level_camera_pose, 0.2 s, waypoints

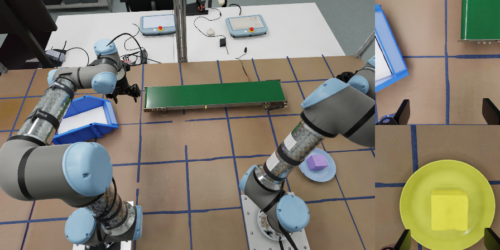R 739 977 670, 0 100 0, 100 0 5, 88. L -305 853 639, 0 100 0, 100 0 6, 87. Camera 1096, -2 86 51, 100 2 0
R685744418500600500600500505088 L424713410500600500600500506087

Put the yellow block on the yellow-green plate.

R678720404500600500600500505087
